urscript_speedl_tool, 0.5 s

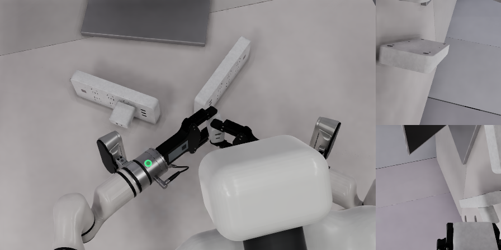R 59 854 374, -86 15 49, 2 97 -25, 47. L 45 863 405, 73 15 66, -3 -97 26, 47. Camera 1031, 0 91 42, 100 0 0

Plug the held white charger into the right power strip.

speedl(in_tool([-0.001, -0.001, 0.001, 0.00, 0.00, 0.00]), a=5) # right
rq_move(118) # right
speedl(in_tool([0.000, 0.000, 0.001, 0.01, 0.00, 0.00]), a=5) # left
rq_move(1) # left
